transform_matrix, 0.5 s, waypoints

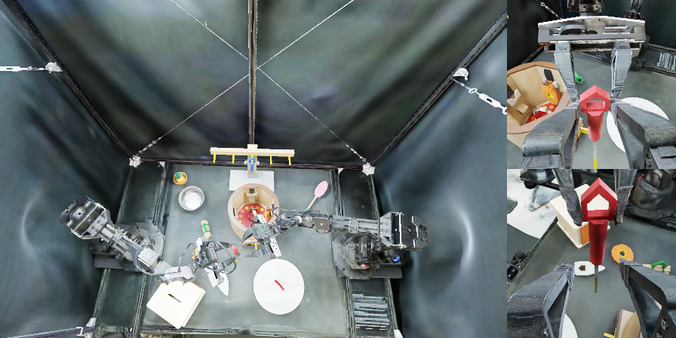R -37 6 286, -38 80 -47, 90 44 0, 44. L -51 40 326, 42 -84 -35, -90 -44 -1, 27. Camera -204 -17 1252, 44 0 -90, 3 -100 1
right matrix: -0.208 0.899 -0.385 -0.037 0.420 0.437 0.795 0.006 0.884 0.004 -0.468 0.286; gripper: 0.044
left matrix: 0.145 -0.898 0.416 -0.051 -0.320 -0.440 -0.839 0.040 0.936 -0.011 -0.351 0.326; gripper: 0.027

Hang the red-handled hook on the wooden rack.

right matrix: -0.211 0.902 -0.377 -0.050 0.422 0.432 0.797 0.035 0.882 0.009 -0.472 0.276; gripper: 0.043
left matrix: 0.145 -0.897 0.417 -0.051 -0.320 -0.441 -0.838 0.040 0.936 -0.012 -0.351 0.326; gripper: 0.000
